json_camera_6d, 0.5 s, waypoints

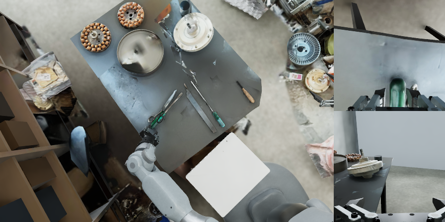R 618 -119 1076, -69 -65 32, 70 -71 5, 101. L -66 78 1235, 11 -40 91, -72 -66 -20, 32. Camera 1266, 0 -8 -100
{"right": {"position": [0.618, -0.119, 1.076], "rotation": [-0.199, -0.259, -0.945, 0.698, -0.714, 0.048], "gripper": 0.101}, "left": {"position": [-0.066, 0.078, 1.235], "rotation": [-0.681, 0.634, 0.366, -0.723, -0.660, -0.203], "gripper": 0.032}}

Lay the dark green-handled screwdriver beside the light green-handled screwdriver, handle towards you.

{"right": {"position": [0.618, -0.119, 1.076], "rotation": [-0.199, -0.259, -0.945, 0.698, -0.714, 0.048], "gripper": 0.101}, "left": {"position": [-0.065, 0.072, 1.247], "rotation": [-0.682, 0.633, 0.366, -0.723, -0.661, -0.204], "gripper": 0.000}}
